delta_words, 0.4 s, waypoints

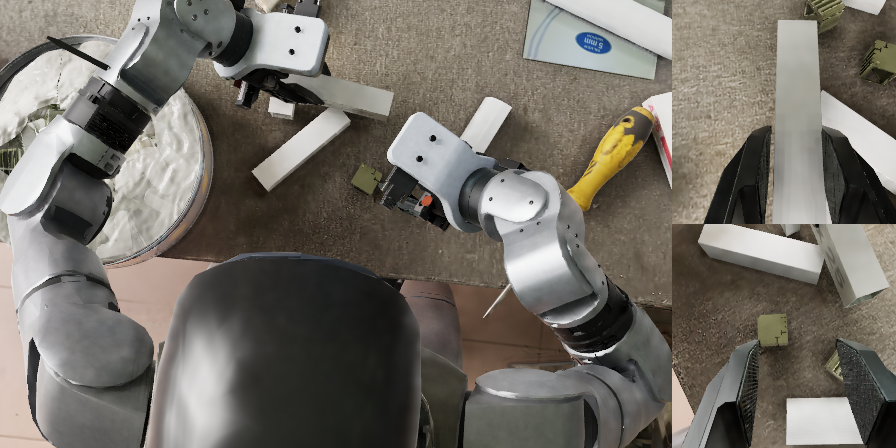R 63 741 107, -56 76 34, 55 3 84, 42. L -13 766 193, 67 71 -19, -24 -3 -97, 25. Camera 816, 0 100 7, 100 0 0

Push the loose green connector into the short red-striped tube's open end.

R left 10 down 7 near 4 ccw 2 tipright 2 close 1 L right 6 up 7 away 19 tipaway 1 cw 2 tipright 1 close 25
